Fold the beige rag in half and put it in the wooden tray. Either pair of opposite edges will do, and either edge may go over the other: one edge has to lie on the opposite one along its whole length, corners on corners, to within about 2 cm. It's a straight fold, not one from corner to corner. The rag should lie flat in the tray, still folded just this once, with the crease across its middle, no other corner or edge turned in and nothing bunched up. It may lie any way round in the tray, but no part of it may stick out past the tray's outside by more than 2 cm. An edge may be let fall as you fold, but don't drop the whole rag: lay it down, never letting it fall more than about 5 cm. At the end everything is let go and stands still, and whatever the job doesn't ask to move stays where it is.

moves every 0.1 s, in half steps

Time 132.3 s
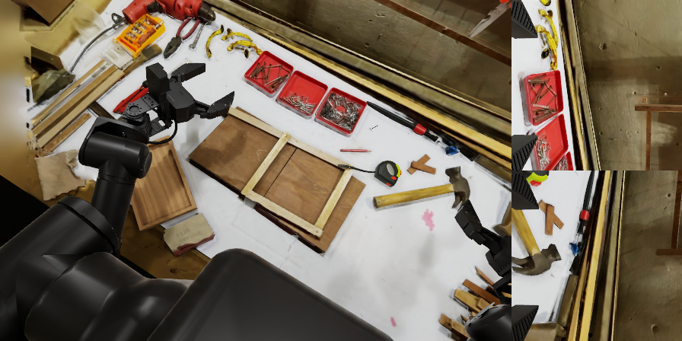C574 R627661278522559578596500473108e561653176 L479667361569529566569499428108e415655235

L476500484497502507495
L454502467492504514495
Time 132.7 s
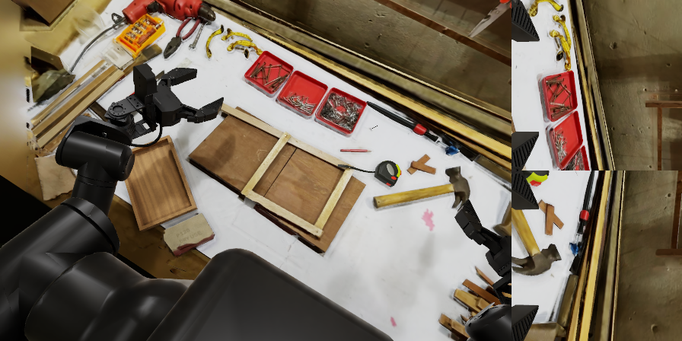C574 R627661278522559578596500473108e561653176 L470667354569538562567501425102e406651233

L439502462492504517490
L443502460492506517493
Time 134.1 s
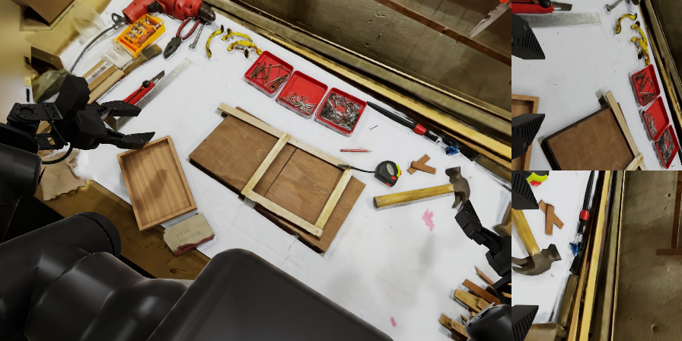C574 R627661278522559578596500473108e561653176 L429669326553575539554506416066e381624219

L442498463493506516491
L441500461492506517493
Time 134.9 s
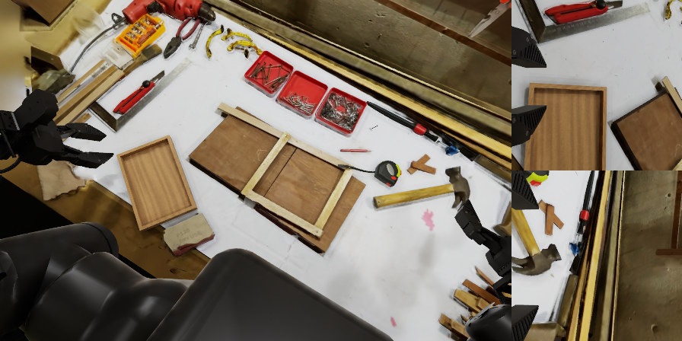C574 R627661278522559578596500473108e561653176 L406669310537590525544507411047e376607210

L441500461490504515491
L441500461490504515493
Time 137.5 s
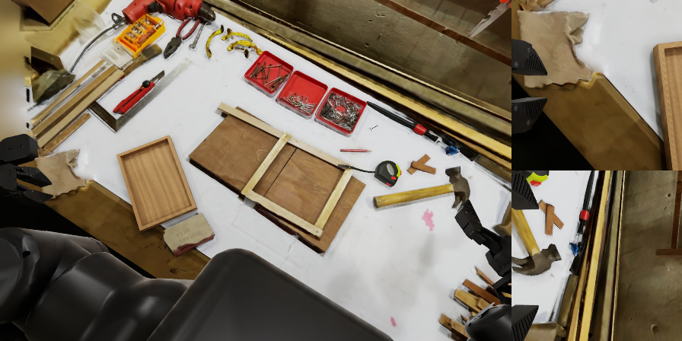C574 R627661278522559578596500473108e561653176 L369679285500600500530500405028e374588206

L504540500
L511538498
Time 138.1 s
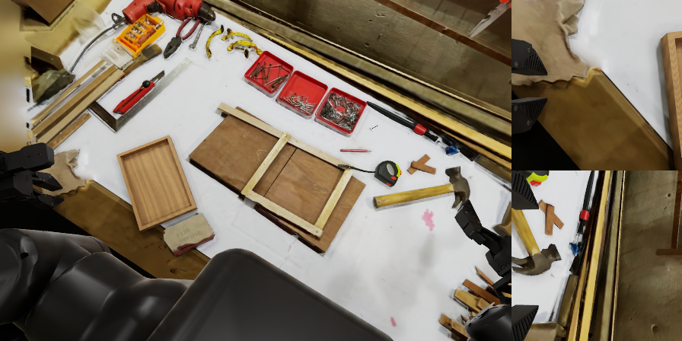C574 R627661278522559578596500473108e561653176 L370688284499600500530500405028e374591207

L503514501
L503512501
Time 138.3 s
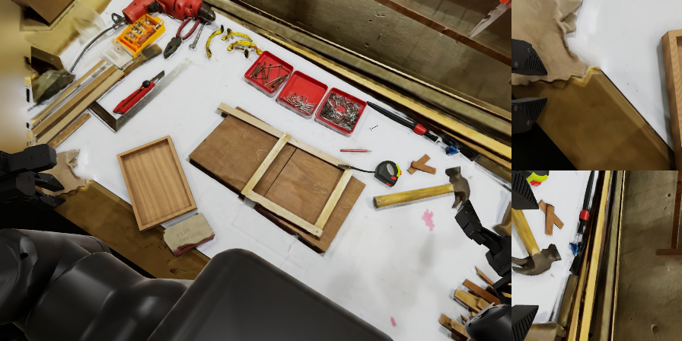C574 R627661278522559578596500473108e561653176 L370690284499600500530500405028e374591208

L501514502
L501516502
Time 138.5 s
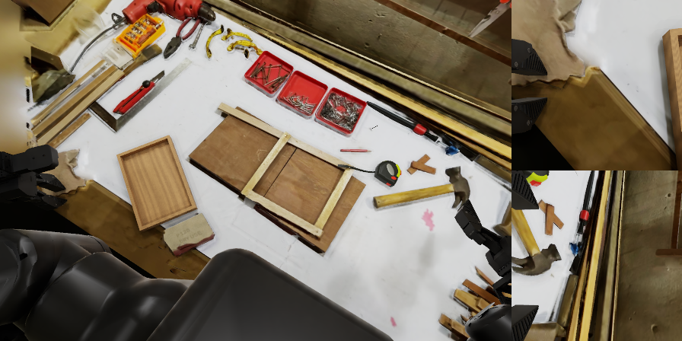C574 R627661278522559578596500473108e561653176 L370691284499600500530500405028e373592208

L500514500
L500508500500498500471
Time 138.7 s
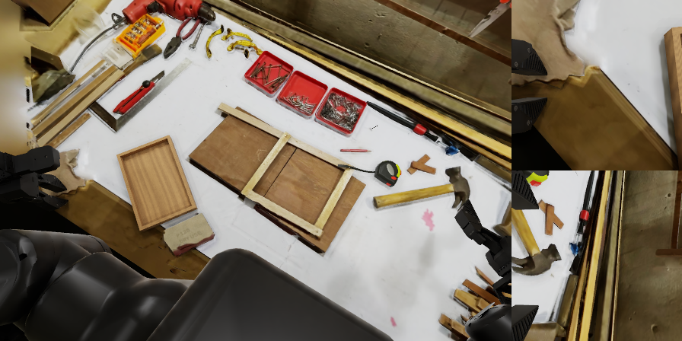C574 R627661278522559578596500473108e561653176 L370692284499600500531500405028e373592208

L501502502500500500471
L502502499500500500481
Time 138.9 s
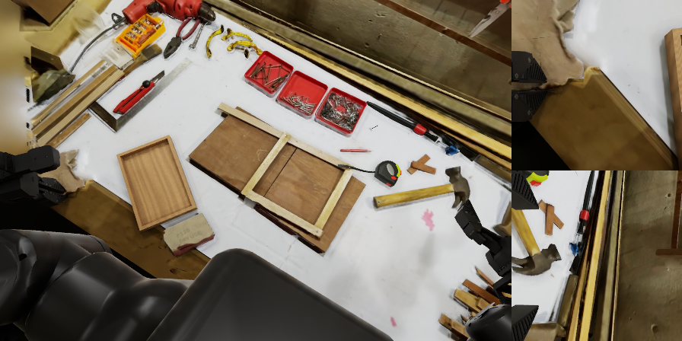C574 R627661278522559578596500473108e561653176 L370692285499600500531500405009e373592208

L500502500500500500492
L500502500500500500492
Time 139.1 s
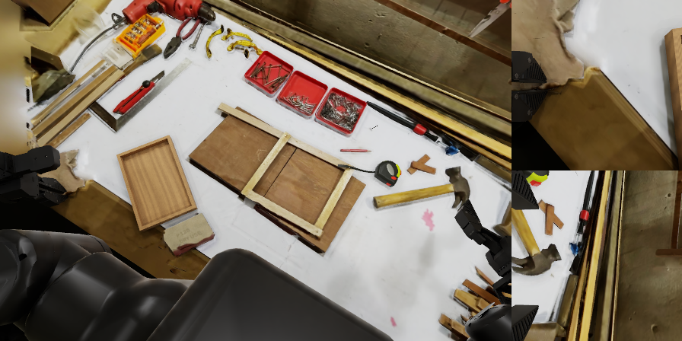C574 R627661278522559578596500473108e561653176 L370692285499600500531500405009e373592208

L500502500500500500492
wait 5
L499464505
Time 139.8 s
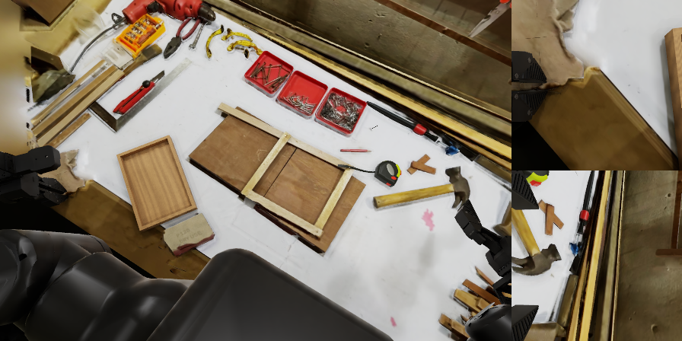C574 R627661278522559578596500473108e561653176 L370691284499600500531500405009e373592208

L499430510
L494410520
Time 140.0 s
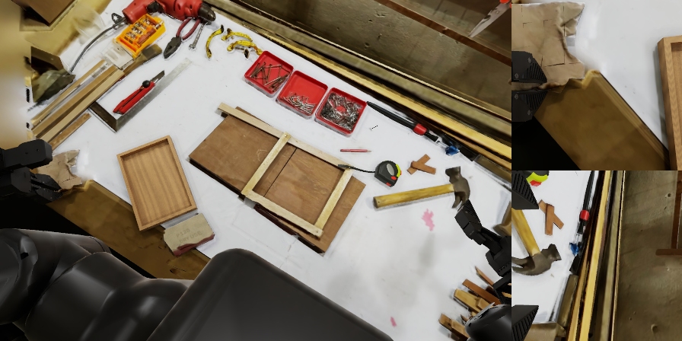C574 R627661278522559578596500473108e561653176 L370684285500600499531499405009e373590208

L491410524
L487408536
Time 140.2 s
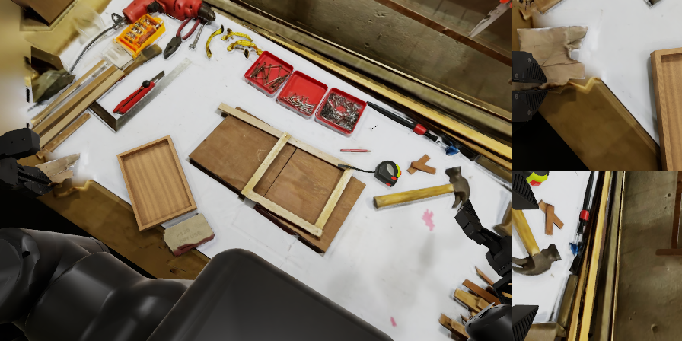C574 R627661278522559578596500473108e561653176 L369675288500600499531499405009e373588208

L487406543
L501406539502508503492
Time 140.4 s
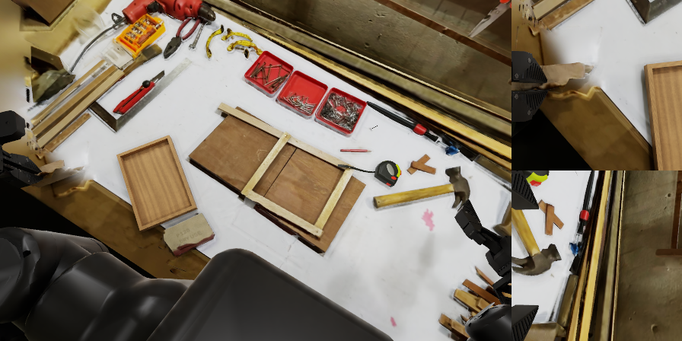C574 R627661278522559578596500473108e561653176 L369666292500600499530499405009e372586210

L513410529501514502492
L539424514503526501492
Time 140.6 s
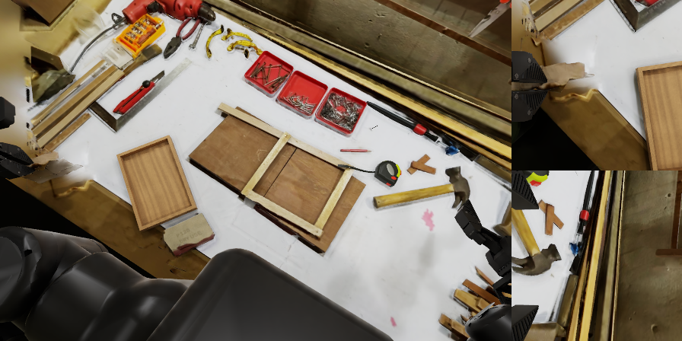C574 R627661278522559578596500473108e561653176 L371657294500600499524499403009e371584211

L551434504503534501492
L553456496500538500492e503462498
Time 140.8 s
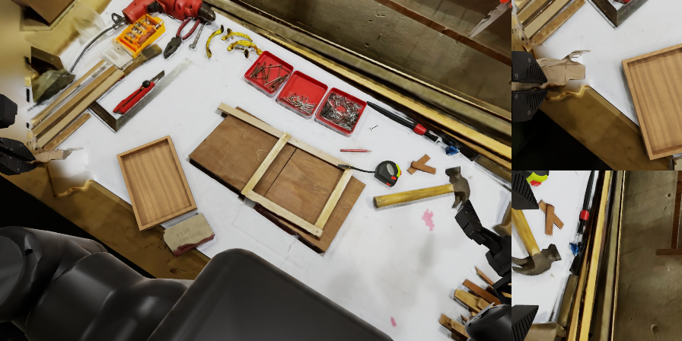C574 R627661278522559578596500473108e561653176 L377652294500600500511500401009e372582211

L549474496501538502492e503458501
L543486490499538503492
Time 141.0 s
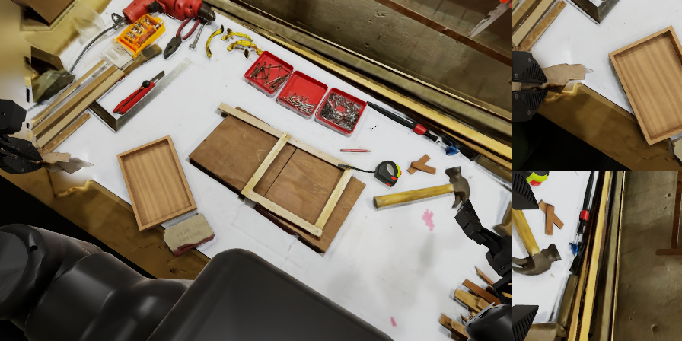C574 R627661278522559578596500473108e561653176 L382650294500600500497500400009e372578211

L542492493500540500492
L542496496500540500492
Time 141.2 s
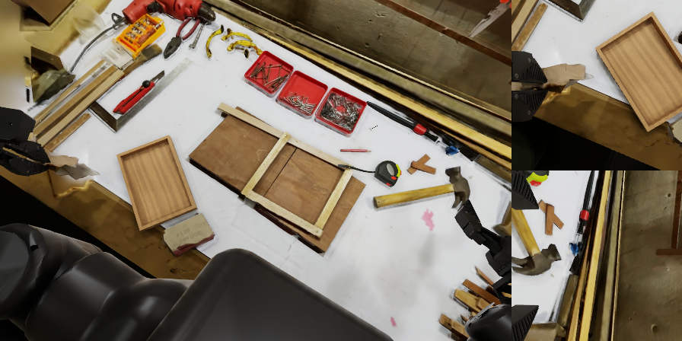C574 R627661278522559578596500473108e561653176 L386650293500600500482500402009e372577212

L544498495499538503492e497476514
L544498495499538503492e498472515
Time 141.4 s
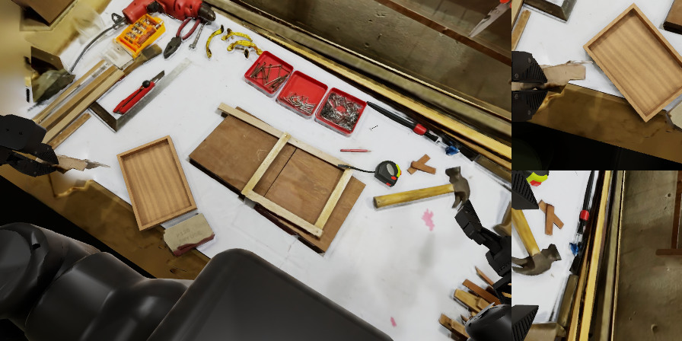C574 R627661278522559578596500473108e561653176 L389650293499600500473500404009e371576213

L544498492498540501492
L544498495500540500492
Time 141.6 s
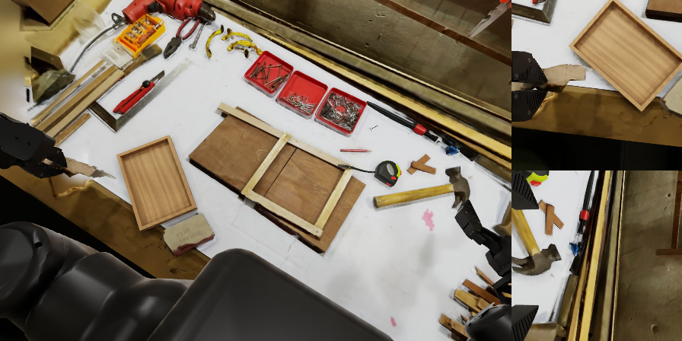C574 R627661278522559578596500473108e561653176 L395650292499600500456499410009e370574215

L542498496500538500492
L544498495500538500492
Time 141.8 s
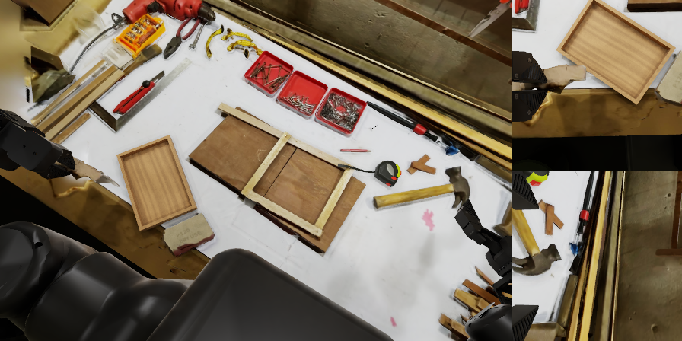C574 R627661278522559578596500473108e561653176 L399650291500600500444500417009e370574217

L544498495501540502492e492484526
L544498495501540502492e493484530
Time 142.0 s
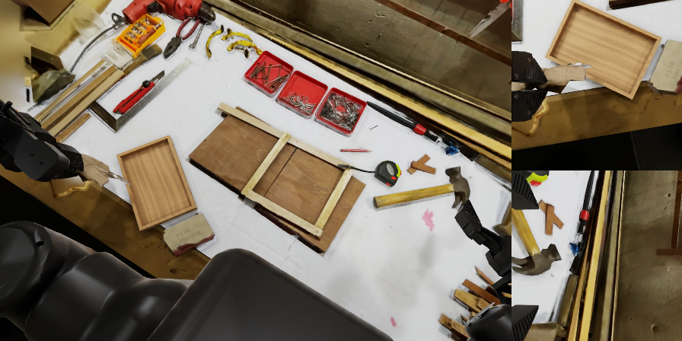C574 R627661278522559578596500473108e561653176 L404650291499600500433500426009e369573220

L542498493498540501492
L526498496500524500492
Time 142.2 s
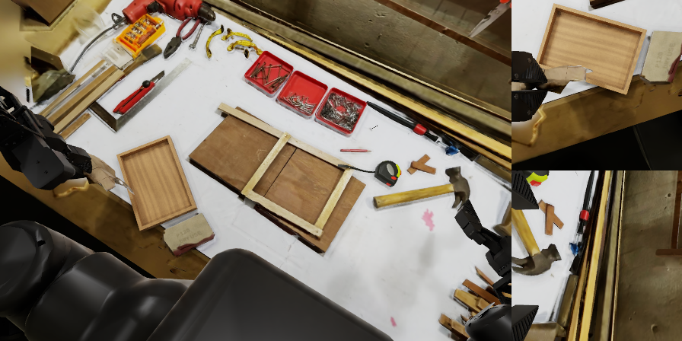C574 R627661278522559578596500473108e561653176 L408650290500600500424500435009e368573223

L520498497501520502492
L524498497501524502492
